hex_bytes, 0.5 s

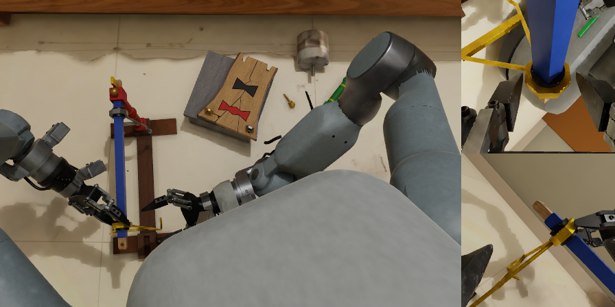R -180 920 35, -94 2 -34, -25 -74 63, 101. L -244 903 42, 62 58 -53, 70 -71 4, 50. Camera 1203, 0 98 22, 100 0 0

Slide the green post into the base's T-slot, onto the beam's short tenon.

80080080080080080000380B7FC5B08038088027F5
